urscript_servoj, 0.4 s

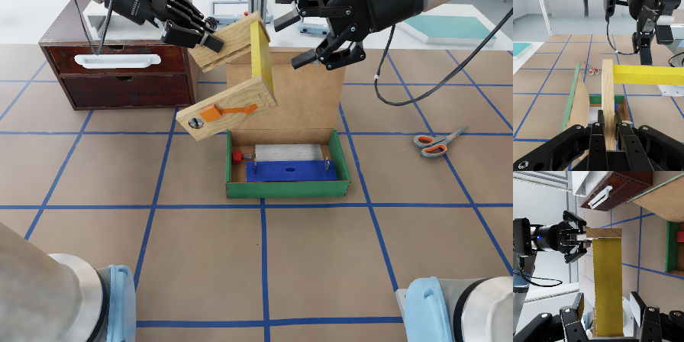R joints 87 -110 122 -98 -29 -7, 358 -28 354, 1 87 -49, 2 -49 -87, 62. L joints -80 -84 -113 -89 33 109, 445 86 313, 0 -85 -52, -100 0 1, 15. Camera -78 32 577, 65 -3 -76, -2 -100 2
servoj([1.5120, -1.9164, 2.1319, -1.7158, -0.5143, -0.1270]) # right
rq_move(74) # right
servoj([-1.3916, -1.4626, -1.9807, -1.5496, 0.5753, 1.8947]) # left
rq_move(212) # left

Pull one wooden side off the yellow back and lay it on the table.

servoj([1.6049, -1.8478, 2.2075, -2.0290, -0.4980, 0.0459]) # right
rq_move(89) # right
rq_move(255) # left
